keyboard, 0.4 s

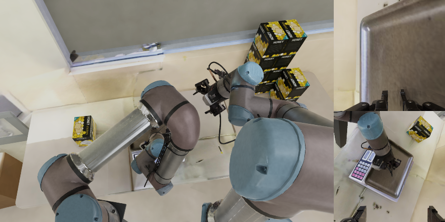R 145 810 533, -38 90 23, -53 -42 74, 88. L -75 1191 591, -13 73 67, 14 68 -72, 20. Camera 1322, 0 85 52, 100 0 0

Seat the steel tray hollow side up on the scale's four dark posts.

R> x1 L> f4
